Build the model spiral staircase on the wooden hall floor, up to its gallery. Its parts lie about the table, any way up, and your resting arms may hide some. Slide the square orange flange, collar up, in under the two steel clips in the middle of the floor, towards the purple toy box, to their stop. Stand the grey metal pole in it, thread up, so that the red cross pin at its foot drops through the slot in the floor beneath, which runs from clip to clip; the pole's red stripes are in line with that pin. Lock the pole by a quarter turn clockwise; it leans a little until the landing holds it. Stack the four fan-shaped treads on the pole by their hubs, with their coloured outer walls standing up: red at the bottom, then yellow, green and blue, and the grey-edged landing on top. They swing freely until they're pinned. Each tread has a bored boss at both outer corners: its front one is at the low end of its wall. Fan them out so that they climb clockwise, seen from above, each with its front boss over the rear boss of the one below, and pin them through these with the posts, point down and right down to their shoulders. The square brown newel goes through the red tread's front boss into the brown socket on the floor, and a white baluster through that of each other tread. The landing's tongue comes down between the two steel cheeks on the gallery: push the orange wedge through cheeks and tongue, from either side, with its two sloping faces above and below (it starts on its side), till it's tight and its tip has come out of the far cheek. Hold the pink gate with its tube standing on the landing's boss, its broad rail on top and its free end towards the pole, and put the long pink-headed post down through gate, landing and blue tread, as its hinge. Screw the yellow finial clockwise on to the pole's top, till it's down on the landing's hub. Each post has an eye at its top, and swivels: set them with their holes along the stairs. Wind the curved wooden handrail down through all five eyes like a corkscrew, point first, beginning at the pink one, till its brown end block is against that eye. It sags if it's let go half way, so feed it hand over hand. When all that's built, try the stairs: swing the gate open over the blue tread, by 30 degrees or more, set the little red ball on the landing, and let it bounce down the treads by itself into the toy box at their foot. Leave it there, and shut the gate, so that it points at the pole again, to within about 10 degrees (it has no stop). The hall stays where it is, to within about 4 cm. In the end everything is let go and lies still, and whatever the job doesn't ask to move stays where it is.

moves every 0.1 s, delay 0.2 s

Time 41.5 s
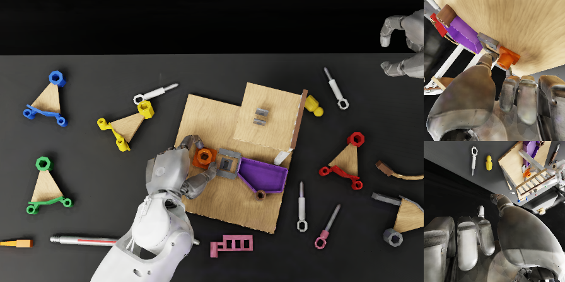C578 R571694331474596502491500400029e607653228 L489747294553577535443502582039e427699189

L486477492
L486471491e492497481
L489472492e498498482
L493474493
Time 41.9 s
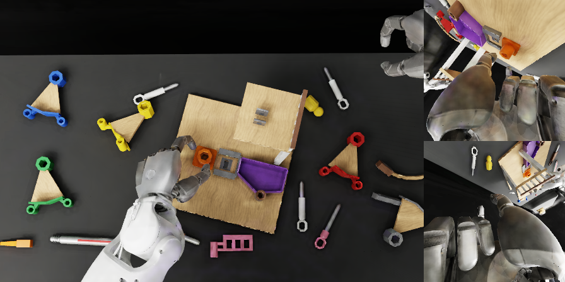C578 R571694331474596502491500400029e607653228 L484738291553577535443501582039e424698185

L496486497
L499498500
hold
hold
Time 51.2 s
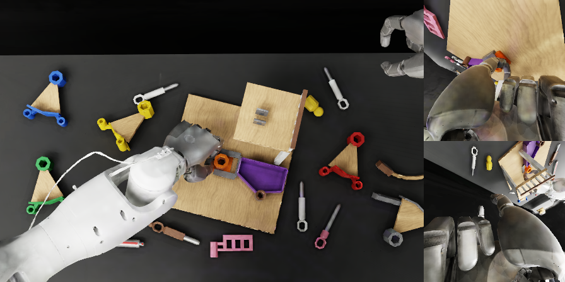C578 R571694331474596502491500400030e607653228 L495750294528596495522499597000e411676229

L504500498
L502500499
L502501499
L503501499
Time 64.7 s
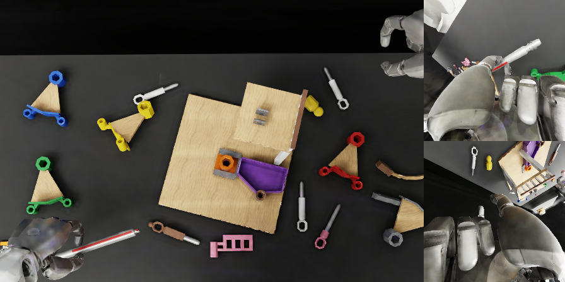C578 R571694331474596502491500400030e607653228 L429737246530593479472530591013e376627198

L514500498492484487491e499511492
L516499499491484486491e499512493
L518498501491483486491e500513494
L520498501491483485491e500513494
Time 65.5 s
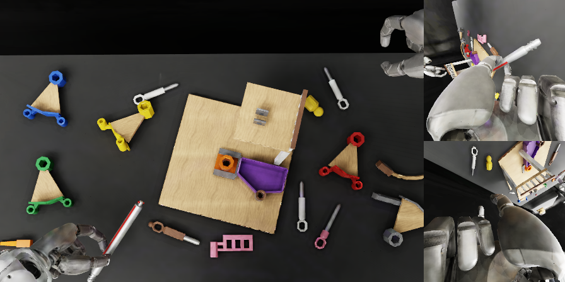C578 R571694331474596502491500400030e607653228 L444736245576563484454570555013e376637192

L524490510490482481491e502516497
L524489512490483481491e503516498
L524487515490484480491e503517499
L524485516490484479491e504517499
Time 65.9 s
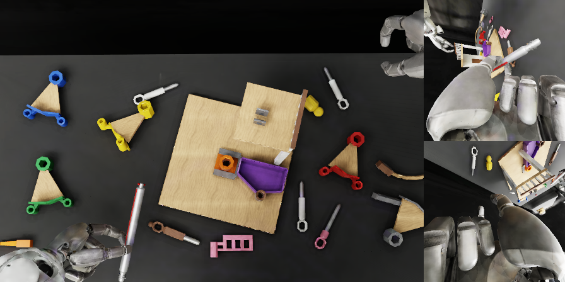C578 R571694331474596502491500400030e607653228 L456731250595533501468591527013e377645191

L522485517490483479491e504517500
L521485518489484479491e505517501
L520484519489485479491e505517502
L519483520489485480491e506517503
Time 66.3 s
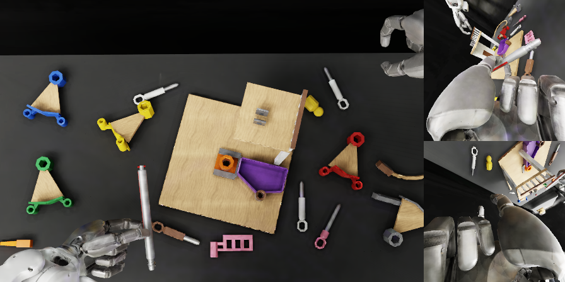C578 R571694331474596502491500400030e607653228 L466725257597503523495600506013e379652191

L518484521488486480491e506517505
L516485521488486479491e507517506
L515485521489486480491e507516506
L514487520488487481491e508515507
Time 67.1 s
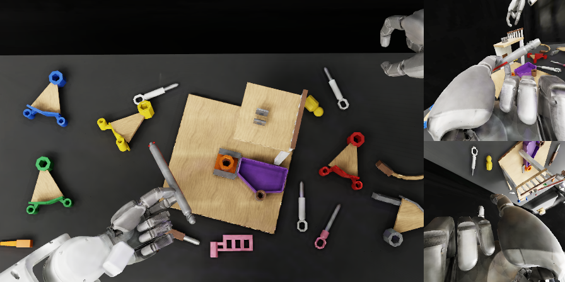C578 R571694331474596502491500400030e607653228 L479715273571471564553582479013e385665196

L513493516487491483491e509512510
L513494515487492484491e509511511
L512496514487493485491e509510511
L512497513488493486491e509509511
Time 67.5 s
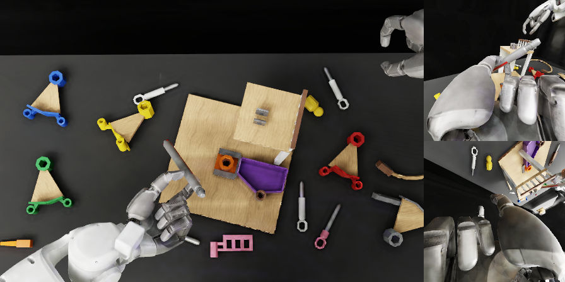C578 R571694331474596502491500400030e607653228 L484712280553470579575561473013e389670200

L513498512488494487491e509508511
L513498510488495488491e509508511
L513499508488495489491e508507510
L513500507489496490491e508506510
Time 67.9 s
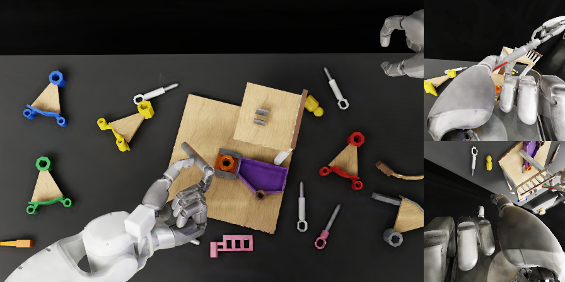C578 R571694331474596502491500400030e607653228 L490711285538479590589536471013e393674206

L512500507490496490491e508505510
L512501506490497491491e508504509
L512501504490498492491e507504509
L511501503491498493491e506503508
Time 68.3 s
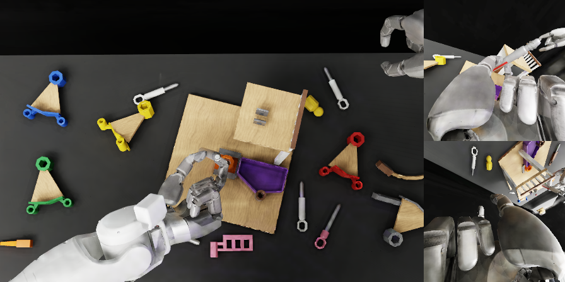C578 R571694331474596502491500400030e607653228 L495712288532488594594520471013e396676209

L510501503492498494491e506503507
L509500502493498495491e505502506
L508500502495499496491e504502506
L506500501496499497491e504501505
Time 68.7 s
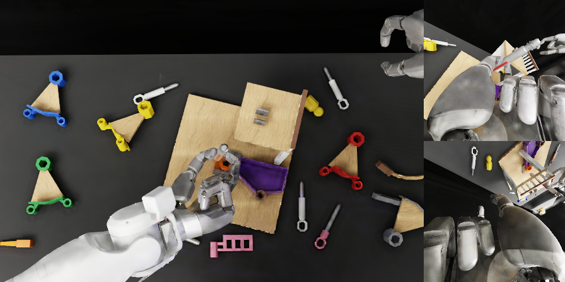C578 R571694331474596502491500400030e607653228 L500712289528499596596506472013e399677213

L505500501496499497491e503501503
L504500501497500498491e502501502
L502500500e501500501
Le501500501
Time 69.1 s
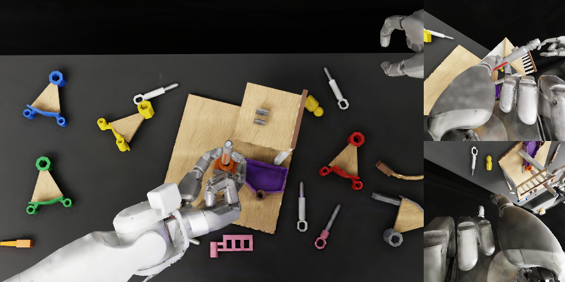C578 R571694331474596502491500400030e607653228 L502713289528503596596502472013e400678214

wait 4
L501502500500499499491
L501503500501498499491
L501502499
L501502500
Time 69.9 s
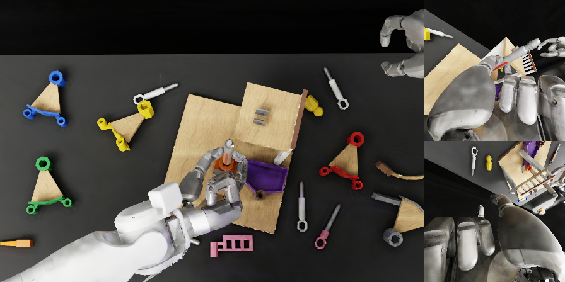C578 R571694331474596502491500400030e607653228 L502713289526502596596501474013e400679214

L501503500501499499491
L501503499
hold
hold
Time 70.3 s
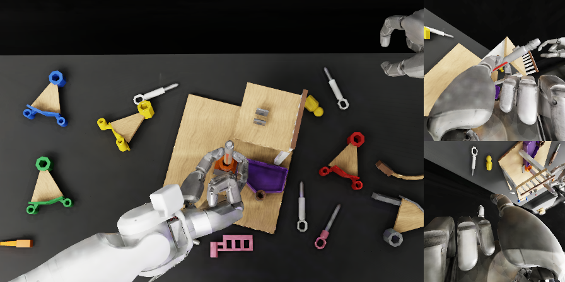C578 R571694331474596502491500400030e607653228 L502714289525501597597501475013e401679214

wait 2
L500501500
L500503500
L500503500
L500503500
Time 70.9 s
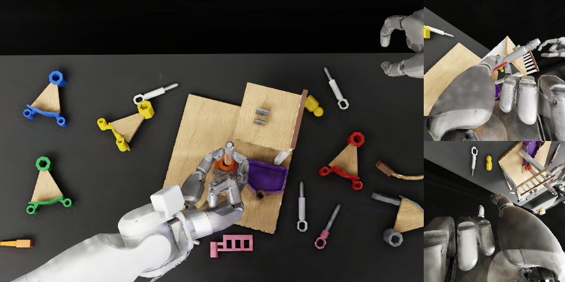C578 R571694331474596502491500400030e607653228 L502715289525501597597501475013e401680214

L500504500
L500504500
L500503500
L501502500
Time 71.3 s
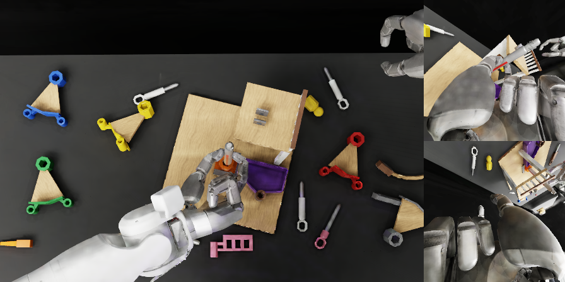C578 R571694331474596502491500400030e607653228 L502717289525501597597501475013e402680214

L501503500501499500491
L500503500
L500503499499500500491
L500504499498500501491
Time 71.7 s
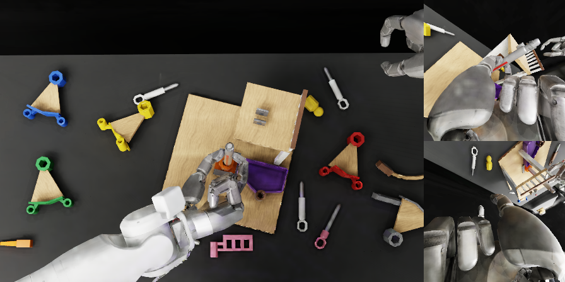C578 R571694331474596502491500400030e607653228 L502718289524500597597501476013e402681213

L500505499
L500505499
L501504499500500501491
L501504500
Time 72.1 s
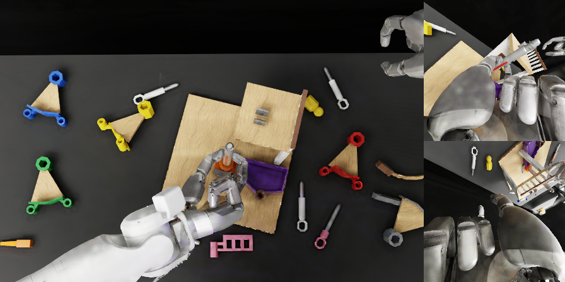C578 R571694331474596502491500400030e607653228 L502719289524502597597501476013e403681213

L500504500
L500503499
L500503499
L500504500501501500491
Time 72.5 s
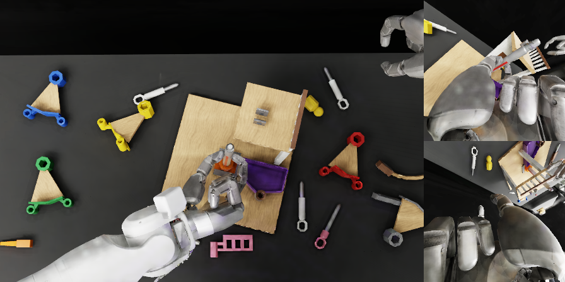C578 R571694331474596502491500400030e607653228 L502721289524502597597502476013e403681213

L500504500
L501504500
L501503500
L500503499
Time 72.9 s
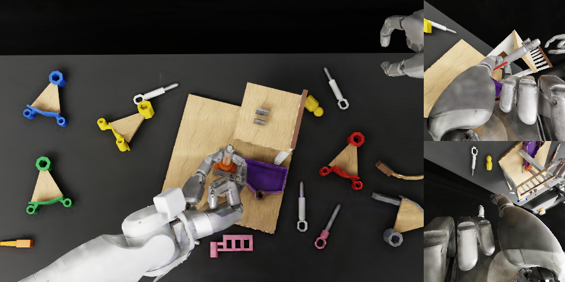C578 R571694331474596502491500400030e607653228 L502722289525501597597502475013e404682213

L500503499
L500503500
L500504500
L500503500
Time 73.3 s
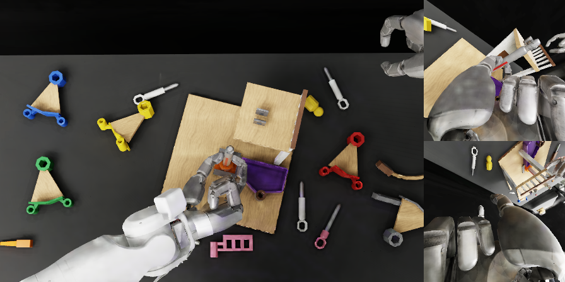C578 R571694331474596502491500400030e607653228 L502724289525501597597502475013e404682213

L500503500
L500503500
L500503500
L500502500
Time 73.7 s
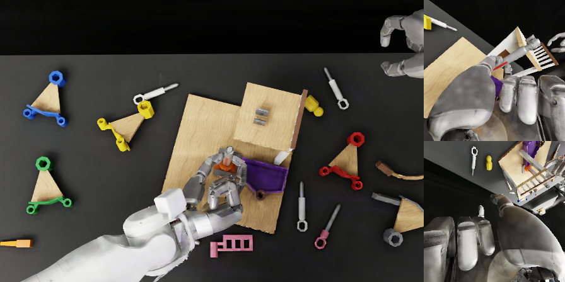C578 R571694331474596502491500400030e607653228 L502725289525501597597502475013e405683213

hold
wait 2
L500501499500502501491
L500501499500505501491
L500501500500511500491
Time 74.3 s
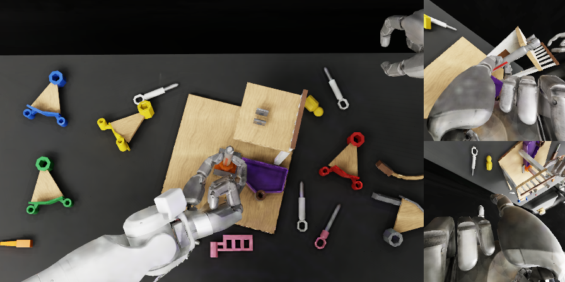C578 R571694331474596502491500400030e607653228 L502725289526501597597503474013e404682214

L500501500500516500491
L500501500500517500491
L500501500500518500491
L500501499500517501491
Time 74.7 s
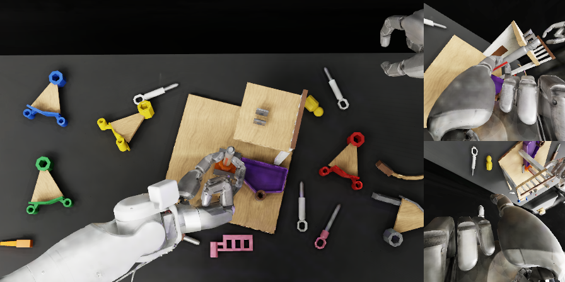C578 R571694331474596502491500400030e607653228 L502725289545500589589502455013e403679217

L499501499499516501491
L500500499499513500491
L500501500500508500491
L500501500500504500491
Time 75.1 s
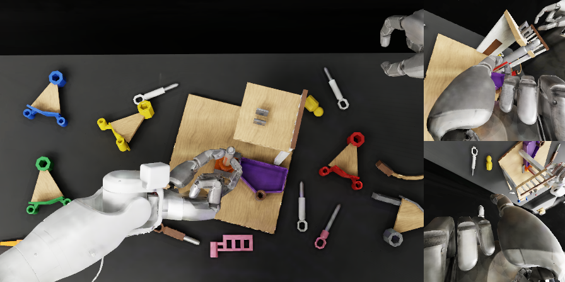C578 R571694331474596502491500400030e607653228 L501725289565500576576502435013e402676222

hold
hold
hold
hold
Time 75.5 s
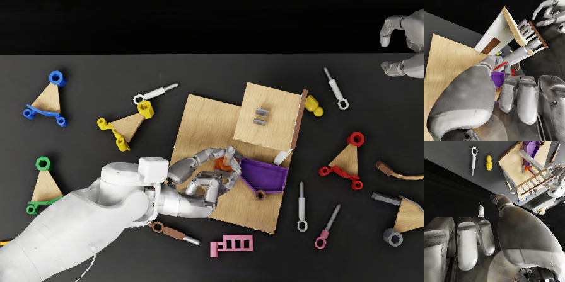C578 R571694331474596502491500400030e607653228 L501725289567500574574502433013e403675223

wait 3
L500501499500500501514
hold
L500501498500500500511
L499500498
L499499499500500500510
L499499499500500500510
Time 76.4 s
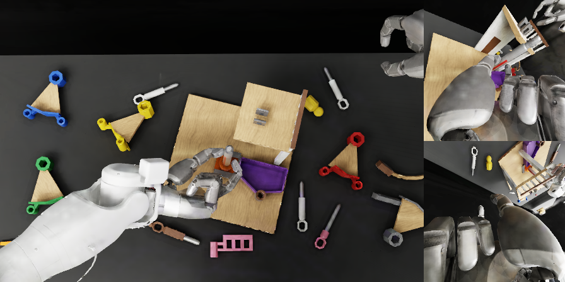C578 R571694331474596502491500400030e607653228 L501726289567501574574503433023e403675223

L497500496500500500505
L494500493
L493497492
L493495493
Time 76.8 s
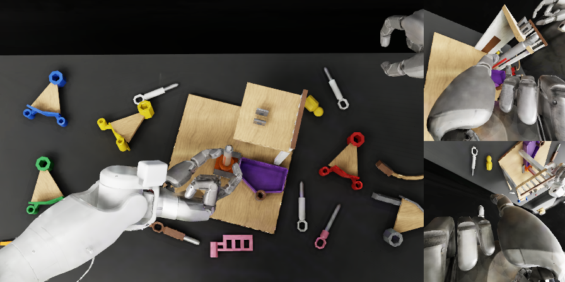C578 R571694331474596502491500400030e607653228 L500726287567501574574503433030e401674222

L493495494
L494495494
L495496495
L495496496
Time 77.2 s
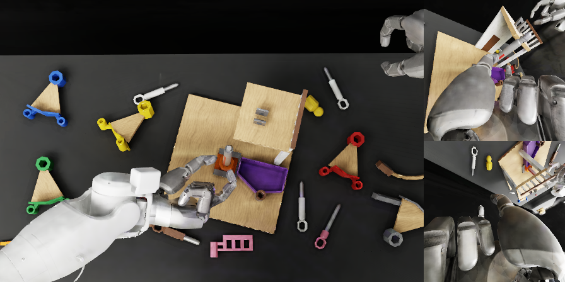C578 R571694331474596502491500400030e607653228 L497723284568501574574503432030e398672219

L495496496
L496497497
L495488495
L493478492
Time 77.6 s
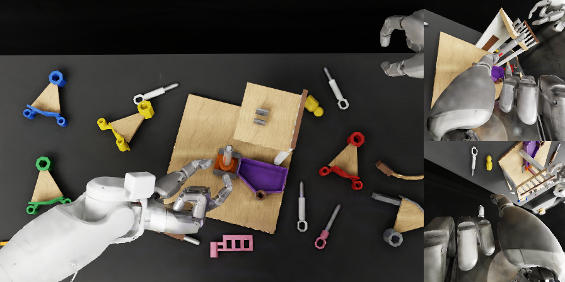C578 R571694331474596502491500400030e607653228 L495721281568501574574503432030e395670217

L494487495
L497497500
hold
hold
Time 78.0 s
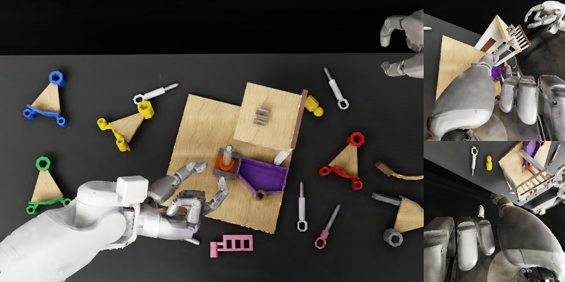C578 R571694331474596502491500400030e607653228 L494717280567501574574503433030e392668216

Le500500500
L499500502502500502500e500499501
L498502503504501504500e500499502
L497503505507502505500e500498502
L495503507509502506500e500497503
L494503508510501508500e499496503
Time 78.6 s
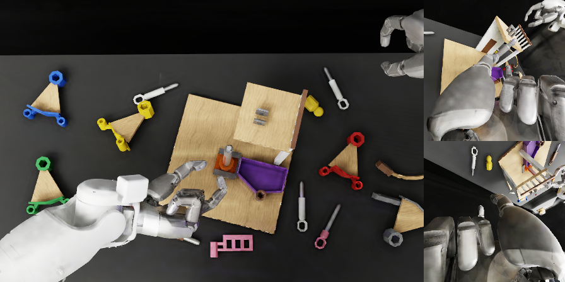C578 R571694331474596502491500400030e607653228 L493718281569499573572513432030e392667217

L492504510512502510500e499496504
L491503512514503511500e499495505
L490503514516502511500e499495505
L488502516517503512500e499494505
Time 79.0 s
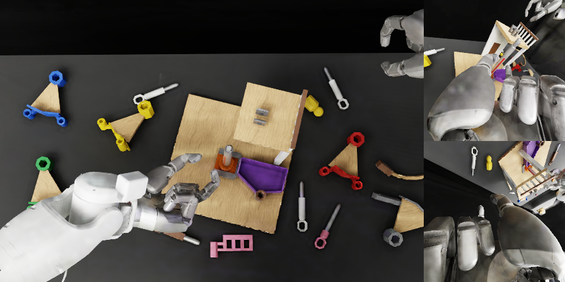C578 R571694331474596502491500400030e607653228 L489720286572496570566537435030e392665218

L487501518518504514500e499493506
L486500520520504515500e499493506
L485498521522504515500e499492506
L485496521523505515500e499491506
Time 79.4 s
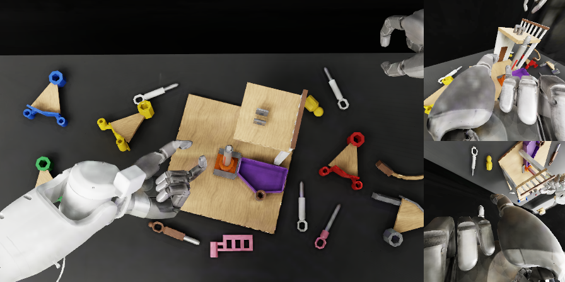C578 R571694331474596502491500400030e607653228 L483721294577492563551568447030e392662221

L484494522523505516500e499491506
L483492523524506516500e499491506
L484490523525507516500e499490506
L484488523525507517500e499490506
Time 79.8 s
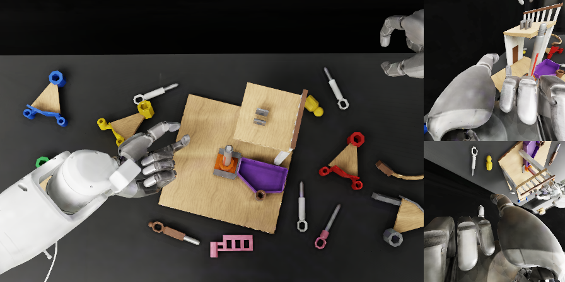C578 R571694331474596502491500400030e607653228 L477719302584490554530590469030e391659223

L484486522525508518500e499489505
L484485521525509518500e498489505
L485484519525510517500e499489505
L485483518524511518500e499488505
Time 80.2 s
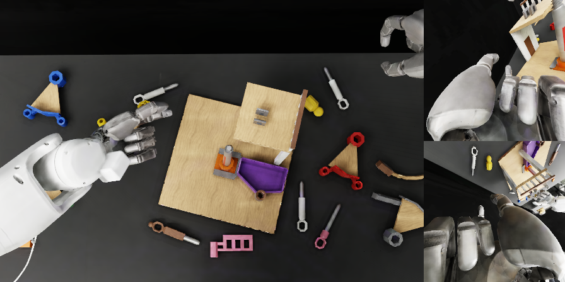C578 R571694331474596502491500400030e607653228 L470714312592496540502600506030e391654226

L485483516524511518500e498488504
L486484514523511518500e498488504
L486485513522512519500e499488504
L485485512521513519500e499488503
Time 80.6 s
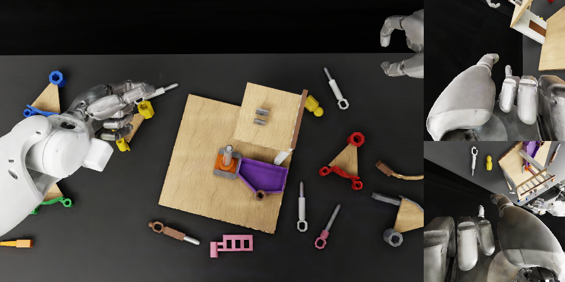C578 R571694331474596502491500400030e607653228 L463707319596511524479588543030e390649228

L485487510519513519500e499488503
L484489508518513519500e499488502
L483490507517513519500e498489501
L482492506516513520500e499489501
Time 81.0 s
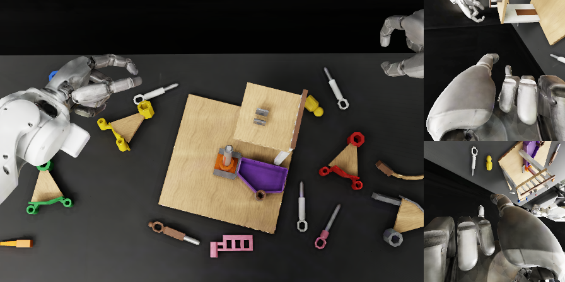C578 R571694331474596502491500400030e607653228 L456701324592537510468558575030e390644229

L481493505514512520500e499489501
L480494505512512519500e499489501
L479495505511511519500e499490501
L478496505510510518500e499490500
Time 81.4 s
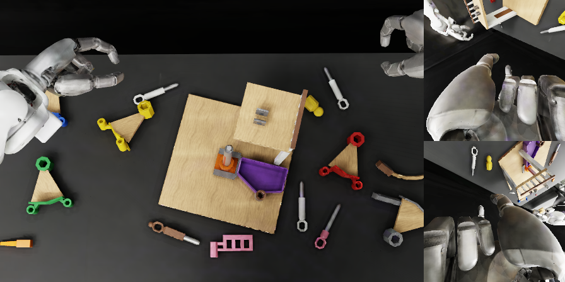C578 R571694331474596502491500400030e607653228 L448699326580559504470534589030e389639229

L476497504508510518500e499491500
L476497503507509518500e499491500
L476497503506508516500e499492499
L476496504505507515500e499493499
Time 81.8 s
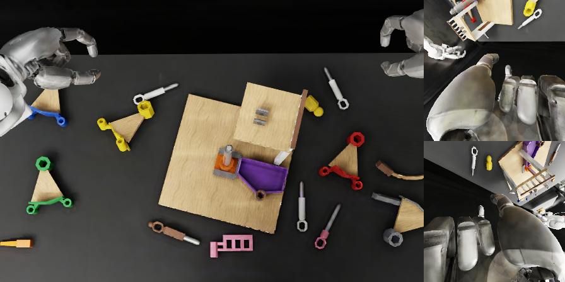C578 R571694331474596502491500400030e607653228 L438697328561579503477514596030e389635229

L477497503504506514500e499493499
L479497502503505513500e499493499
L481497502502504512500e499494499
L483497502502504510500e499496499
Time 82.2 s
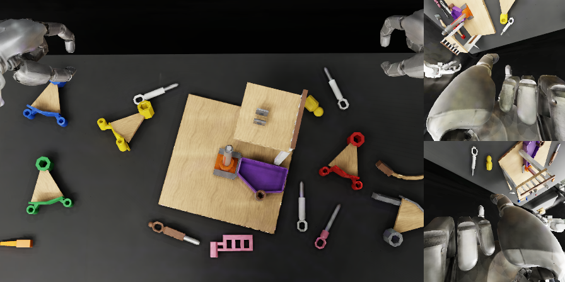C578 R571694331474596502491500400030e607653228 L427696330540591503486503599030e388632229

L485498501502503508500e499496499
L487498501501502507500e499496499
L491498501501501505500e500498499
L496499500e500499499
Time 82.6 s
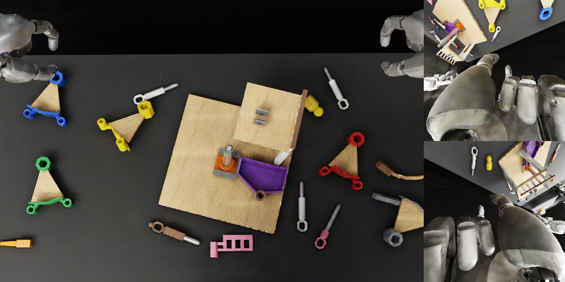C578 R571694331474596502491500400030e607653228 L422695330530595504490499599030e388631229

Le500500500
hold
hold
hold
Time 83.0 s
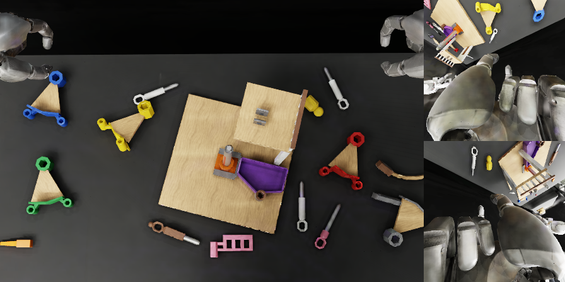C578 R571694331474596502491500400030e607653228 L421695330528596505490498599030e388630229

hold
R495499501501499499500e499499502
R482496503503495499500e497497505
R464491505506489498500e494495510
R448487505509483497500e491491515
R435485502512478496500e489488518
R426483496513474495500e487484520
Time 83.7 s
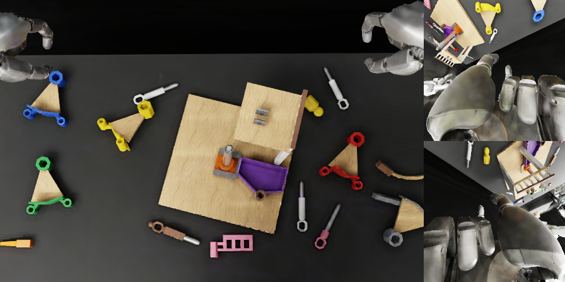C578 R556691332476597507507508401030e605650232 L421695330528596505490498599030e388630229

R421484487514471494500e485480521
R421487479515468493500e484477521
R426492469514466492500e482473521
R434498461513465491500e482470519
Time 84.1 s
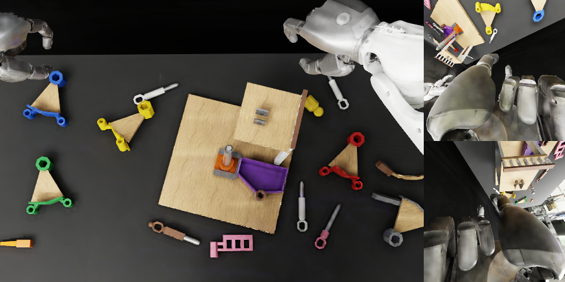C578 R519686324480596519556527422030e598640241 L421695330528596505490498599030e388630229

R447505456511464489500e481468517
R462511453510465488500e481467514
R477515454508468488500e483467510
R491517458506471487500e484468507
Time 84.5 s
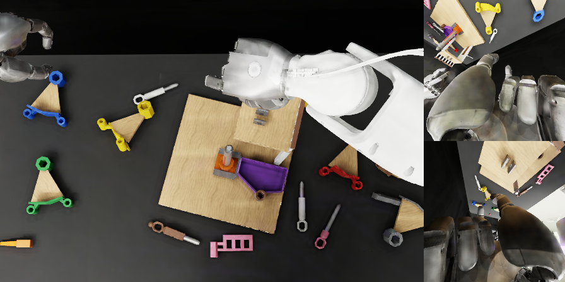C578 R500689307484596524589525461030e591629248 L421695330528596505490498599030e388630229

R502517463504474487500e485471505
R510516469503478489500e487474503
R513513477502482490500e490478501
R512509485501487492500e492484500
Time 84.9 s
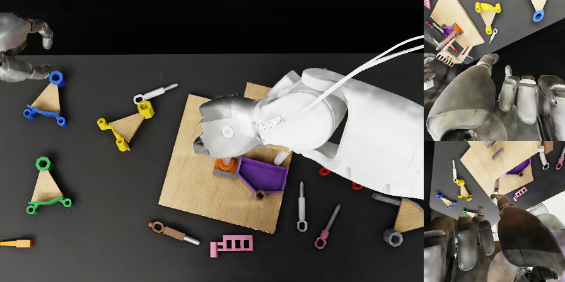C578 R501698289493597525600506504030e584616250 L421695330528596505490498599030e388630229

R508505491501493496500e496491500
R503501497e499496500
hold
hold
